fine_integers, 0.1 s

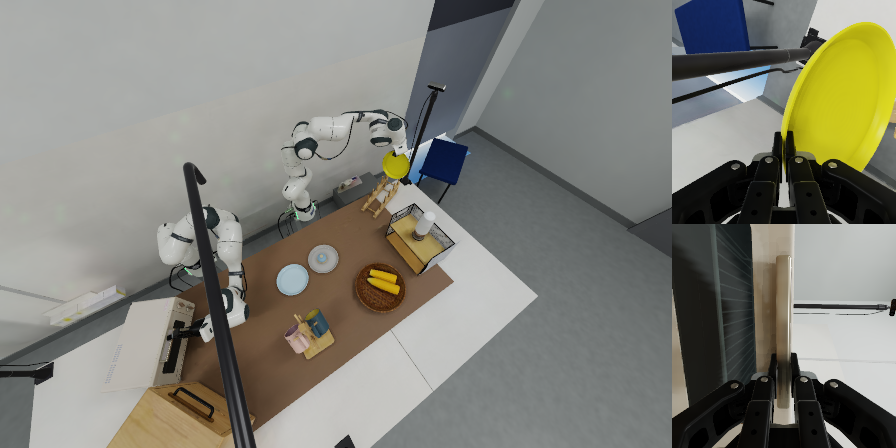R 467 -500 176, -26 -96 -7, -1 -6 100, 14. L 222 1014 346, -18 51 -84, 29 -79 -55, 5. Camera 972 78 1283, -46 28 -84, 54 84 -2
46724,-49989,17617,16271,-2136,-2051,1431,22246,101422,34579,-25299,-4507,1273,512

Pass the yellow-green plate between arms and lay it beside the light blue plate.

43898,-49998,17052,16510,-2597,-2580,2,21902,101398,35103,-25291,-4546,1398,13
